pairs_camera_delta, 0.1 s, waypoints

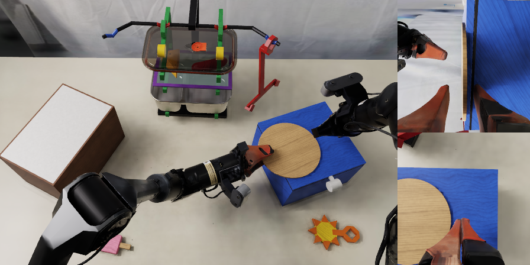R 300 -13 790, -17 15 97, 93 -29 21, 0. L 157 51 808, 93 -31 20, -1 51 86, 30. Camera 849, 0 -50 -86

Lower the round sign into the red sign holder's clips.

R: position x=+6 y=-12 z=-8 rotation rx=+1.8 ry=+1.0 rz=+0.4 | L: position x=+4 y=+3 z=+1 rotation rx=+0.3 ry=+0.3 rz=+0.0 grip=-30
